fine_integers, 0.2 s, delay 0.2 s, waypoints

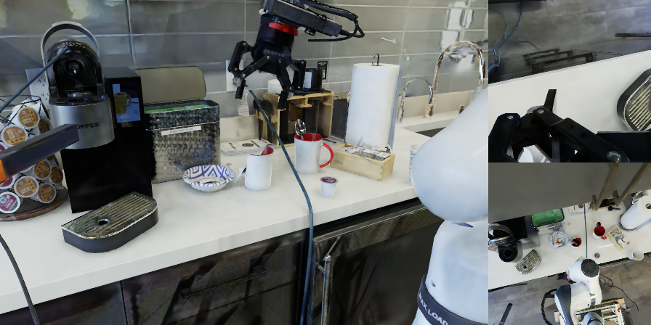R 389 138 297, -12 30 -95, 10 95 29, 88. Camera -249 437 451, 86 -36 -36, -38 -92 0
38902,13781,29739,-1219,-29712,-4487,8780

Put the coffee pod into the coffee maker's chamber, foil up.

40774,8589,26361,-977,-30729,-3741,8291
